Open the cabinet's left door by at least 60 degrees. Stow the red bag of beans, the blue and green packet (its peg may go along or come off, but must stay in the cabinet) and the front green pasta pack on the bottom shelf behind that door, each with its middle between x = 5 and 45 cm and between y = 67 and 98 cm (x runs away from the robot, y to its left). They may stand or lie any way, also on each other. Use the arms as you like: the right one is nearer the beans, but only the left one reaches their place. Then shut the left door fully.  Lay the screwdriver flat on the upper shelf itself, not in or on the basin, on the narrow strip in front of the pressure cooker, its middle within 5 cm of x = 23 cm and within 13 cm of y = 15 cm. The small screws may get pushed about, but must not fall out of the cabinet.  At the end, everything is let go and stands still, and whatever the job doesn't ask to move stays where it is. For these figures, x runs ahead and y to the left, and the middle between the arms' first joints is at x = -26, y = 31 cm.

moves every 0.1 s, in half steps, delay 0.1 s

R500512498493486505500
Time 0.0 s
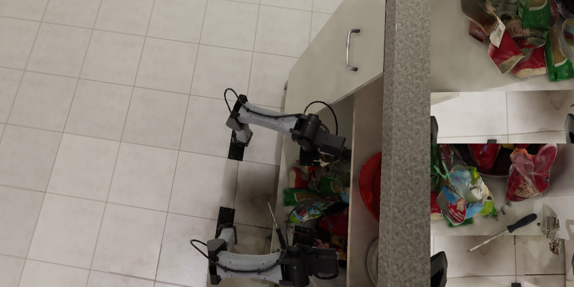C580 R584705196547588493483501401098 L598705284546588491483500402098

R497526494487472508500
R494550491475444518491
R495562485465422522491
R497566482459404523489
R497570482458396525493
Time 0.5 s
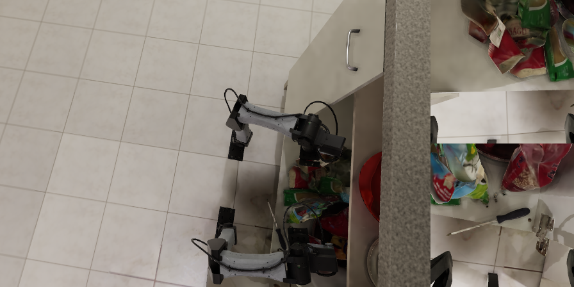C580 R582714195538592493509489401088 L598705284546588491483500402098

R495570483456392528490
R497572482456390528493
R498574478454390528490
R498574474454390528493
R497574472452392528490
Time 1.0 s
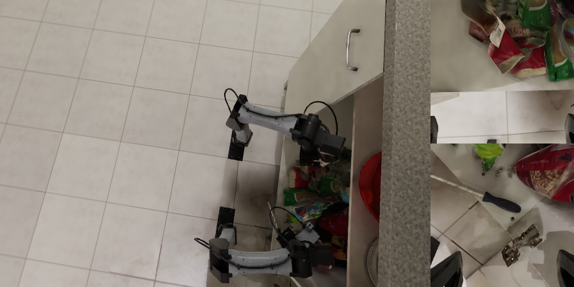C580 R580731193524597491570477432073 L598705284546588491483500402098

R497574472452392528493
R497578472452396528490
R499582472454400530493
R504592477458408527493
R508598478462418525500
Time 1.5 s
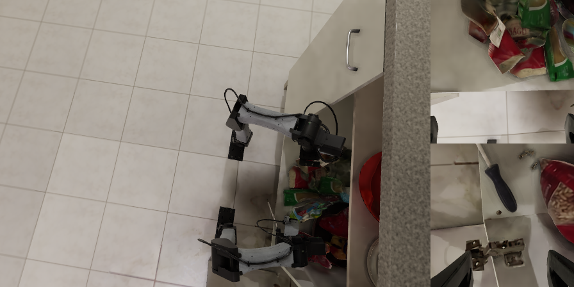C580 R580748188516596479598482492058 L598705284546588491483500402098

R513608482471440521500
R519616483478460516500
R518596487486476511500
R509572490490486510500
R507534493493492505500
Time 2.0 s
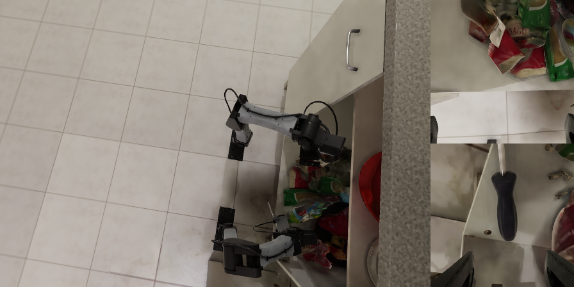C580 R583771186515595472597492523055 L598705284546588491483500402098

R505514493494494501500
R503502493496496499500
R503500493
R503498495
R503498495
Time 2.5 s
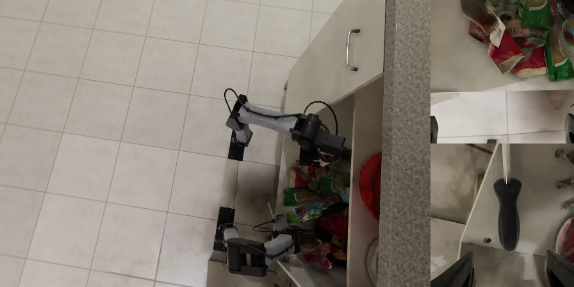C580 R584774185514595471597493525055 L598705284546588491483500402098

R503498495
R501498496
hold
hold
hold
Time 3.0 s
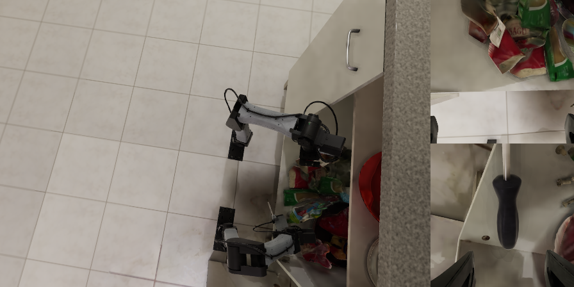C580 R584774185515594470596493526055 L598705284546588491483500402098

R507520491 L503518508506496501500
R511540482 L509534515514492502500
R507556479 L519564529529482503500
R498566476499500508500 L525580542539474502500
R497556480501500508500 L529596552547470502500
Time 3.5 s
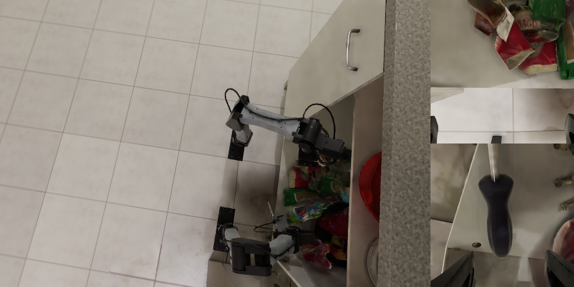C580 R587780183518594470596490527055 L599714286543590500486507401098

R497548484501500508500 L532598557551466501500
R498540486 L534594559553466501500
R500540488 L537590561555466499500
R494530491 L541584564553468499500
R493518495 L544578568553468499500
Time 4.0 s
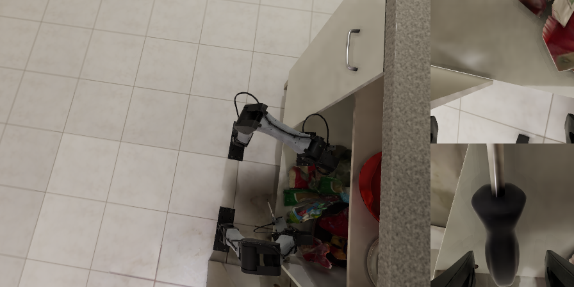C580 R588788180517594469596492527055 L605737295532588536501537407098

R494510499503500504460 L552568576551470503500
R496508499502500502460 L557562586550470506500
R496508499502502502478 L551544597543468505500
R496508499503502504486 L547524598536470500500
R493492507504502501486 L542496580527476491500
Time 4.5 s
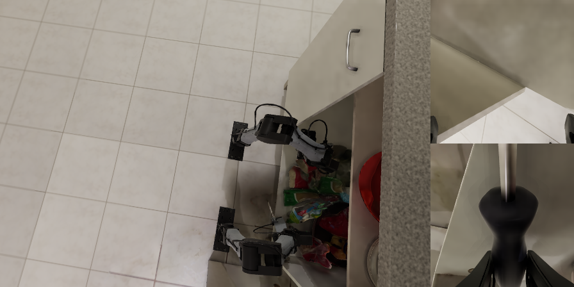C580 R588789180516594469596493528027 L611756309511576564509564423098

R491476516502502502486 L535484565518480489500
R488448524 L529478540512488488500
R491420530 L526480524510494488500
R507390531502502486490 L522482512509498490500
R519372529503502479490 L520482511507498491500
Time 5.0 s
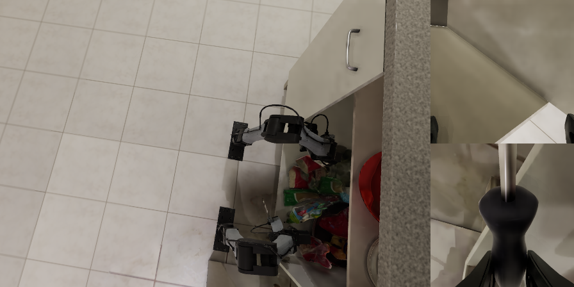C580 R580785181507595469596502528027 L613757318505570571516569430098

R526386524503502479490 L520484509507498491500
R528406520501502480490 L522484508505498491500
R525438516501502484490 L516486509505498493500
R525456514502502486490 L509492507503498495500
R526464512502502486490 L505496503
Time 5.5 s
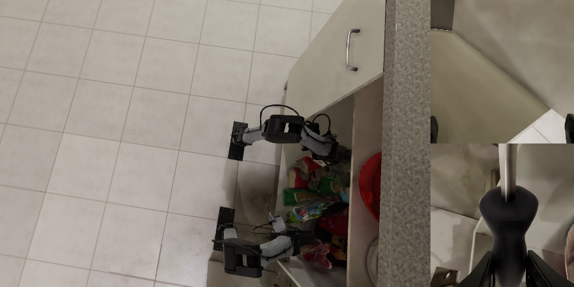C580 R579771184510595470596499527027 L616755318507569572518570431098

R524464510500502486490
R524464510500502486490
R524464510500502486490
R521470507500502488490
R513482502501502492490
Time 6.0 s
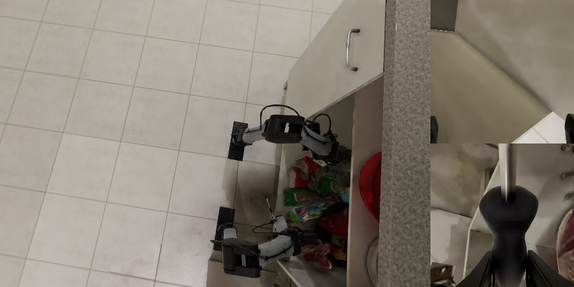C580 R582768185513594470596495527027 L616755319507568573519571432098

R504492499
hold
hold
hold
R498478500499504496490 L483500505500496500500
R496458503500510490490 L467500508502490500500
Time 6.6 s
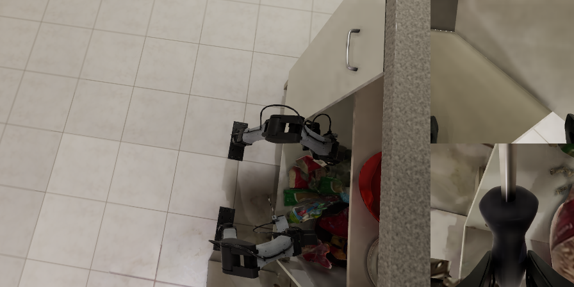C580 R582767185515594470596493526027 L616755319507568573520571432098

R495412507502524475490 L448500515504486499500
R493380509502534465490 L431500522506482499500
R495358509503542457490 L413490535507474495500
R499352508504546455490 L398480546510466490500
R510356500505544457490 L394476557512462486500
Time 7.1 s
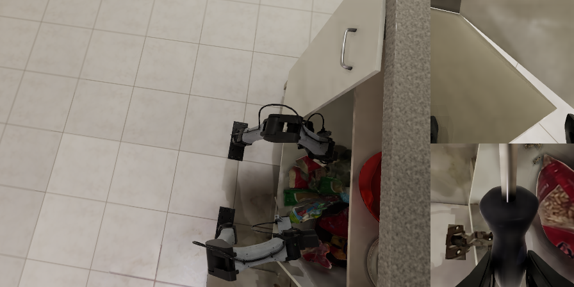C580 R579745187525591468597477511027 L607755322499566575525573437098

R523360494503542457490 L395474562513462484500
R544366486501534457490 L398474566515466483500
R557370480500526462490 L398474568515470483500
R571376476496518466490 L401474572511476484500
R577384473493516471490 L403474575510480486500
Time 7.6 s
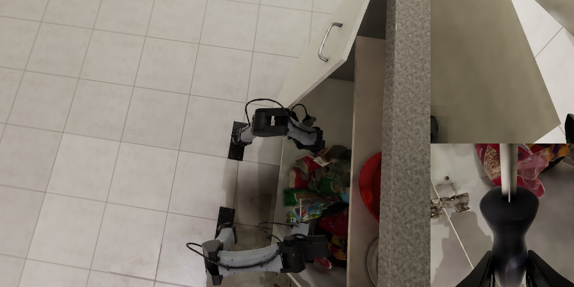C580 R585712187545581463585448492027 L588752334487561578546573450098

R580392468493514473490 L408474579508482488500
R583396462494514475490 L412476578507486493500
R589424463493512483490 L414478580506492499500
R596452466494508489490 L416478581505494503500
R604498468494504499490 L419482583504500510500
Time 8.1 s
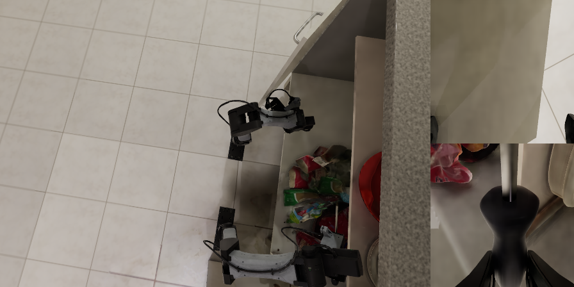C580 R602687183560568458570430487027 L573746351483563576568564463098

R612526467495502505490 L419488583502504514500
R599544473496502511490 L421496582497510517500
R583554478498500514490 L426502577493514519500
R560556484501500516490 L436510576487522520500
R546556486503500516490 L445516572485528517500
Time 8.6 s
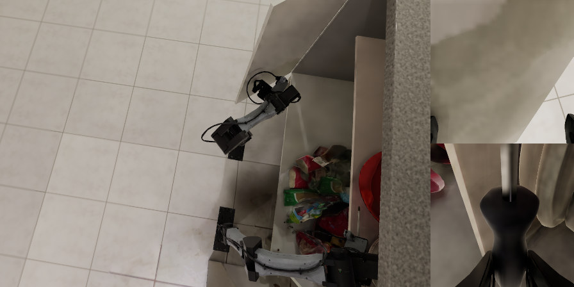C580 R619690179557568455571431486027 L559741372482560578577558474098

R536552488503500516490 L456520572482534513500
R533550488503500516490 L466522573481538509500
R526540487502500512490 L486526559483540505500
R520532488501500508490 L504518548486542500500
R516524489501500506490 L521502527493536497500
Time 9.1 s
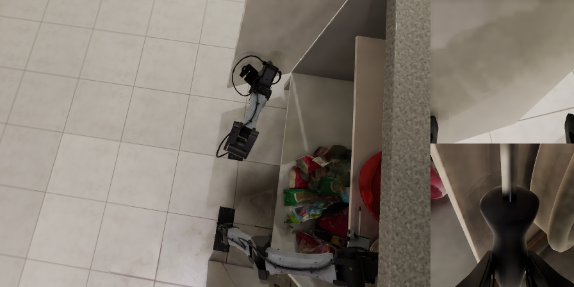C580 R623696178553572455575436485027 L546744389485565574574558465098

R514522489501500506490 L529492515497528496500
R514522489501500506490 L529492505499522496500
R514526489501500506490 L523490504502518498500
R513524492501498506490 L521490503502514498500
R510518496 L519490503504512497500
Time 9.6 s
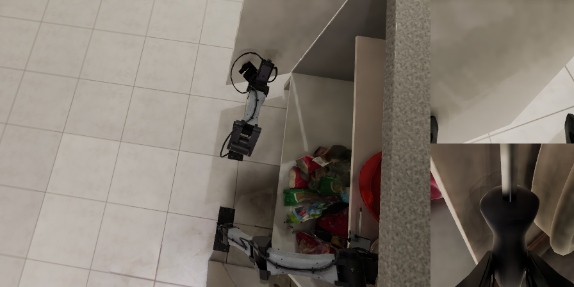C580 R624697177552573455576437485027 L547745391491568573570556457098

R506512499 L514490502504510497500
R502512502 L511490502504506497500
R502512500 L506492501
R500510500 L504492499
L502492500
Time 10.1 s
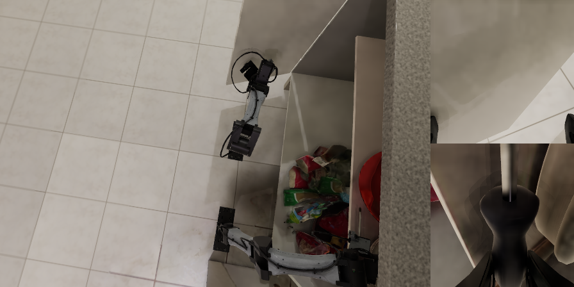C580 R625698177551573456577438485027 L549744391495567574569556454098

L500494500
hold
hold
hold
R500496500500502500514 L515496483497508496500
R500496500500500500512 L529490467494514491500
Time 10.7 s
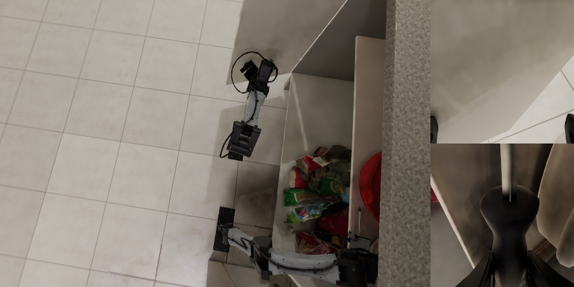C580 R625699177551573456577438485028 L549743391496566575569556454098

R500496500500500500508 L561482429487530482500
L591476403481542473500
R488488510 L608470386480548465500
R477474518500500498500 L614468381477550461500
R461468523505494493500 L608474370474546466500
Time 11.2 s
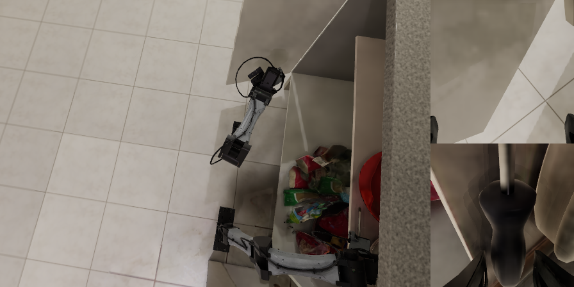C580 R624698177551574455577438485038 L562737375521571567561544434098

R447462523510490486500 L601476363471542470500
R401470525527476481500 L586478360470536477500
R368480522543464478500 L572478362471528483500
R352504523557478476510 L559480358470520489500
R361524532563494475510 L547482358471514497500
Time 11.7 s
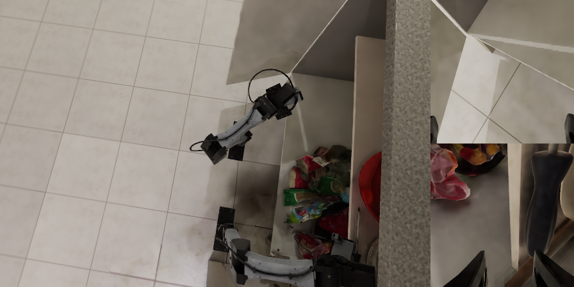C580 R608697177559575469573434482040 L582730344552574542537524410098

R384560548572520480521 L536482364474504500500
R396580546578546483516 L532484369476498502500
R399586539582566484522 L527494374477490506500
R396582532584580484515 L523500374479486506500
R397582526584586484522 L519502373482482503500
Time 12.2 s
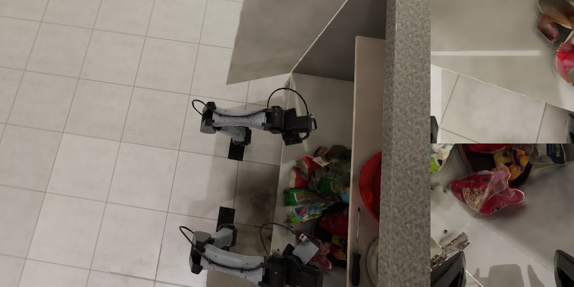C580 R582712183564576486557442443073 L591724309558580516516508402098

R398584523582588484516 L515504374482478501500
R408596520577582487514 L509508373484474499500
R414604519570576492507 L505512371486472498500
R424618519559566498500 L500516370485470496500
R428630518551558501500 L498518370487468494500
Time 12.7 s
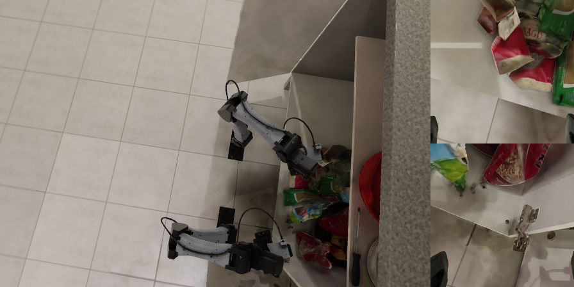C580 R561733186563577487514473405097 L593725276556583505514496401098

R434630515543548505500 L494524369489466494494
R440620514537542504500 L491526366488466492494
R454590514529532503500 L491530366488466492495
R467564512523526502500 L491530366488466492500
R483528509516516499500 L494534371490468491500
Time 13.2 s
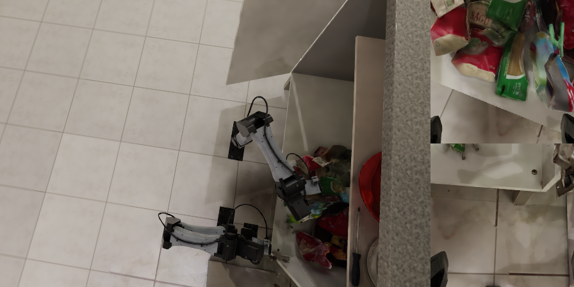C580 R549758188557582489488494401097 L591728243556583502524485404091

R491512506510510500500 L497538375490470491500
R495502505508504499500 L507544410494474491500
R495502505506502501500 L516548440499478492500
R495502507 L527550481503484493500
R495502507 L534552498505490493500
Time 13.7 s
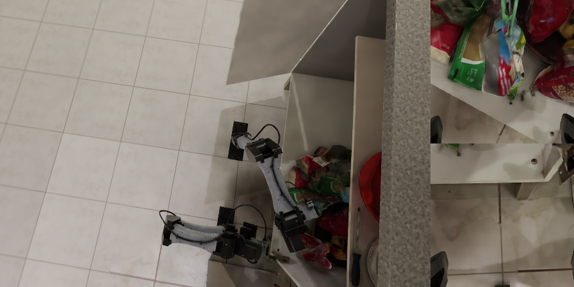C580 R547761188556582489482499402097 L590734220558582501535476409091

R497500505 L524542510509494494500
R499498504 L517544526518494499500
L515538528518494499500
L513538526518494499500
L513538526518494499500
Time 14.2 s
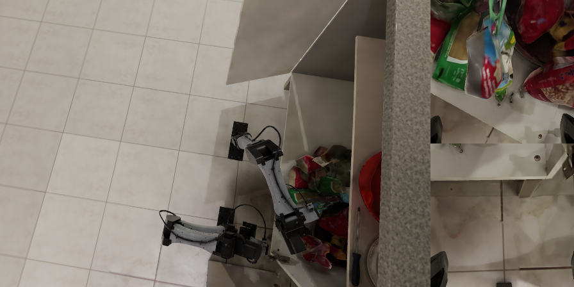C580 R547761189555583490483500402097 L592735217559581498536471411091

L511538527518494499500
L510534523516496499500
L507522515512496498500
L504508510506498499500
L501502506
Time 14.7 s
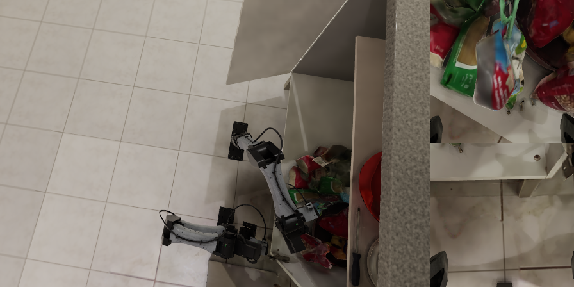C580 R547761189555583490482501402097 L594740219560580504537477410091

hold
hold
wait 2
L511514502
L523530502
L537548504
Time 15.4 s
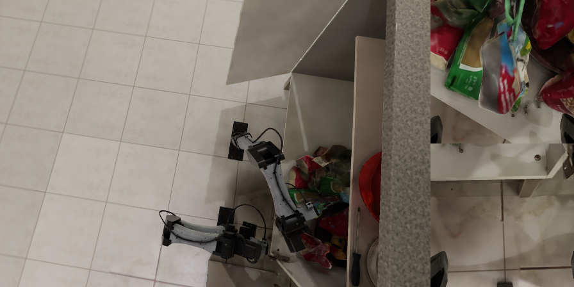C580 R547761189555583491482501402097 L595742220560580506538479410091

L545558504
L537556504
L527548502505506503500
L517538495503508504500
L515534491503508504500
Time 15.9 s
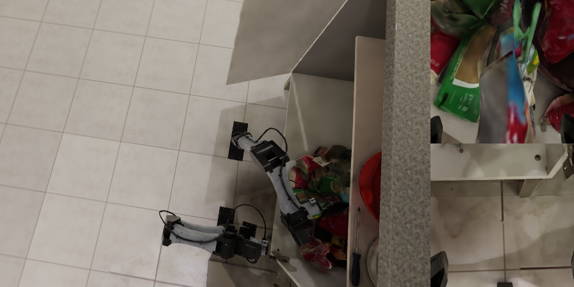C580 R547761189555583491482501402097 L603751223561579507541477412091

L513532492503508504500
L513532492501508504500
L507524493501506506500
L501516492501506506500
L498510488499506504460
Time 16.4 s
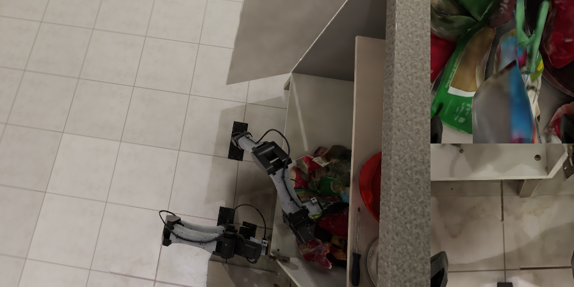C580 R547761189555583491482501402097 L606756223561579508540478411091

L496508487499508504460
L496506487499508504460
L494506491499506504460
L496506490499504504460
L496506490499504504460
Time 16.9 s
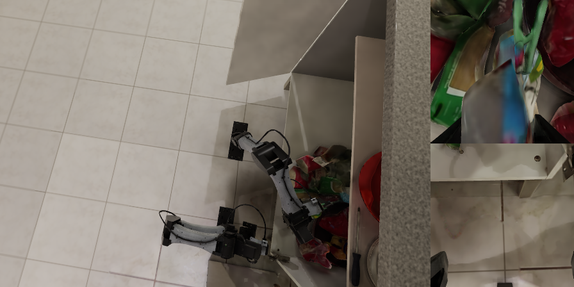C580 R547761189556583490482501402097 L606756223561579507539478411050

L496490487498502502460
L497474480498502502460
L496454474500502500490
L495436468497502496490
L491420471493500493490
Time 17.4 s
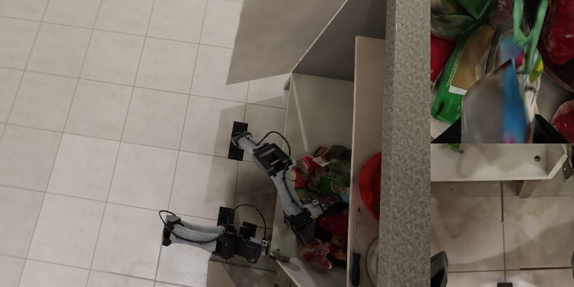C580 R547761189556583490482501402097 L606755222558581510539483410050

L487404474490498490490
L473382486485498486490
L465364498483496485490
L464350524481494483490
L469328542474492480490
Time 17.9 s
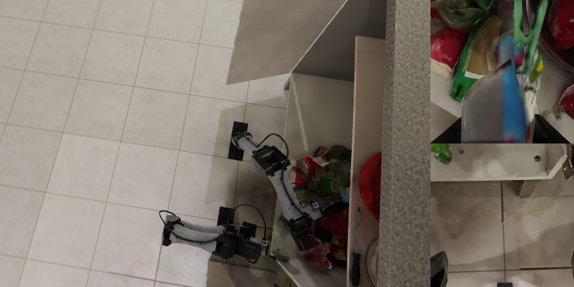C580 R547761189556583490482501402097 L599748223552584514537492408050

L482322562472490476490
L494328572473490474490
L500358561476490476490
L505386552482492479490
L512416534484490480490
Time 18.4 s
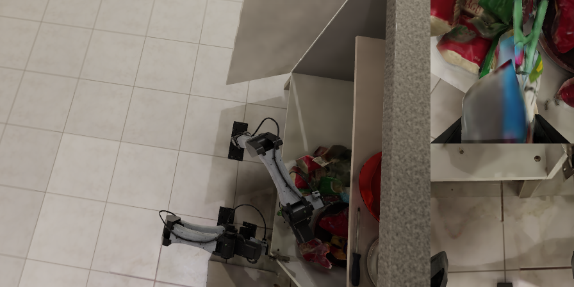C580 R547761189556583490482501402097 L592729234553584510538487408050

L514430524487492482490
L513434516486492480490
L513434516486492480490
L513434516486492480490
L513434514486492480490
L515436514486494480490
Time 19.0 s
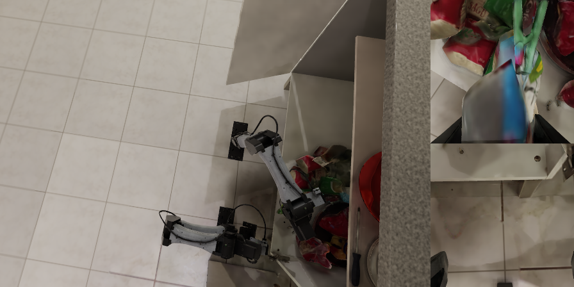C580 R547761189556583490482501402097 L592727236553584510539487409050

L514448510489494482490
L511470506494496487490
L508490501499496494490
L504504497
L503506495
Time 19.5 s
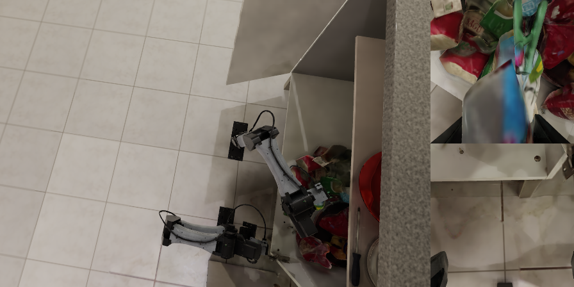C580 R547761189556583490482501402097 L594718238560580507540478411050

L502510498
L501510496
L501510496
L502510498
L502508498
L500506498
L500506498
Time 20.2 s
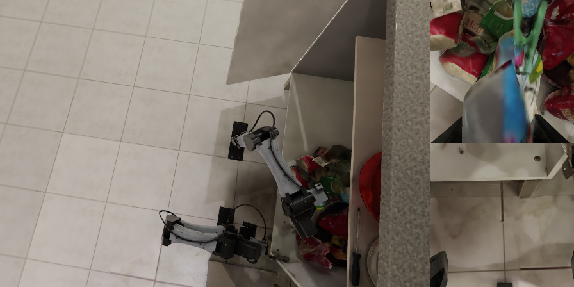C580 R547761189556583490482501402097 L594719237560580507540478411050

hold
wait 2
L504500526
L509500551
L514500605500500500490
L513494646502500500490
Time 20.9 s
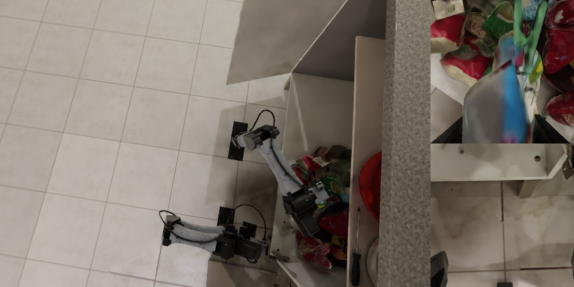C580 R547761189556583490482501402097 L596720241559580509542478412050

L514488668
L514490668502504500490
L511502660504510501490
L510512653507512505490
L509516647507516507490
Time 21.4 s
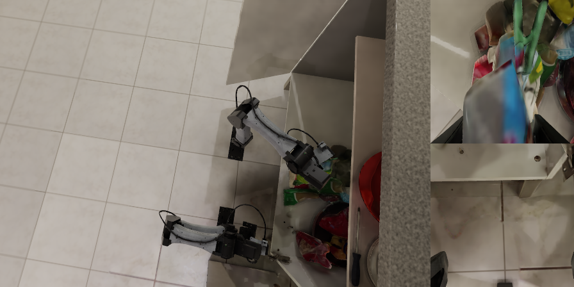C580 R547761189556583490482501402097 L603717277562577513550474417050

L510520640505520507490
L514526631503522508490
L518532621503526508490
L527540611499530508490
L532544604497532507490
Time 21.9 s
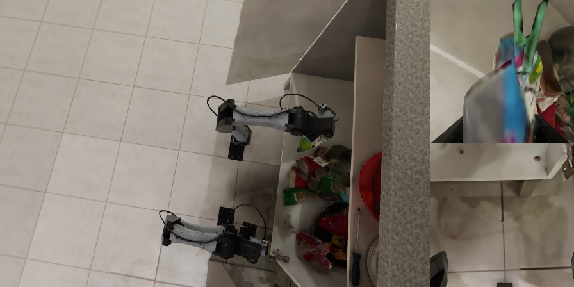C580 R547761189556583490482501402097 L609718315560577522558478421050

L543552598495534505490
L552562593492534503490
L558568590490532502490
L561568587490530500490
L566562588489528496490
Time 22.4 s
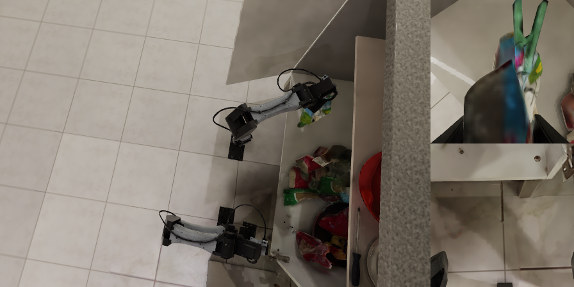C580 R547761189556583490482501402097 L617728347556579524559482422049

L575546593490526490490
L582528600493524483490
L586520601495524481490
L581520586493524483490
L579522572493522483490
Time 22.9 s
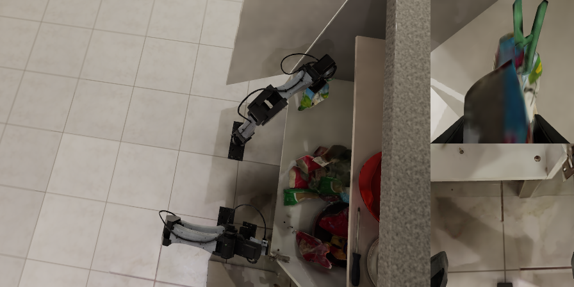C580 R547761189556583490482501402097 L627743376553582523560483422049

L580522555493522483490
L583520547493522481490
L572516528493520481490
L559514514493520481490
L544510495493520481490
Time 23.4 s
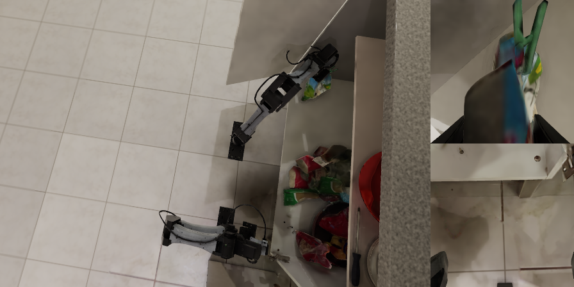C580 R547761189556583490482501402097 L638753392554581522559483421049

L532518482491518485490
L522516474490518488490
L517514471488516490490
L515512469488516490490
L515512467488516492490
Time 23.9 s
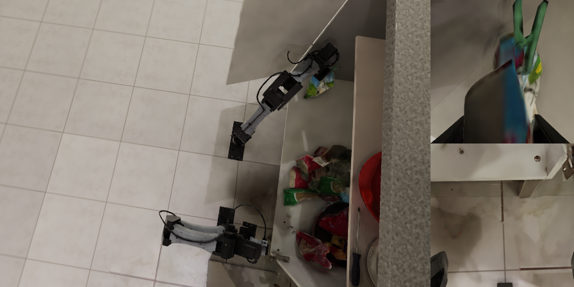C580 R547761189556583490482501402097 L641754395557579523557482420049

L515512467488516492490
L515512467488516492490
L513512467486516492490
L511510470487514494490
L508508474489510494490
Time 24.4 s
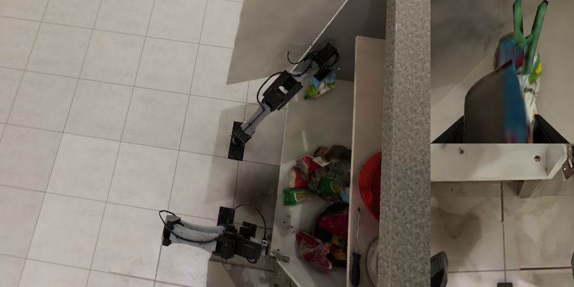C580 R547761189556583490482501402097 L642755394559578520554480418049

L505506481493508495490
L502504487496504499490
L501502492
L499502494
L499502494
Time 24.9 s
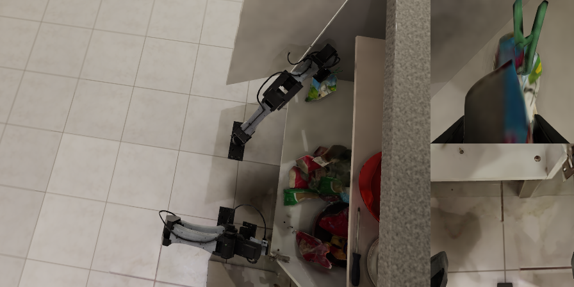C580 R547761189556583490482501402097 L643756392562577515550476417049

L499502496
L499502496
L499502496
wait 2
L498498500498500500540
L500496500498500500540
L500494502500500500529
L504492510
L488474510506496501500
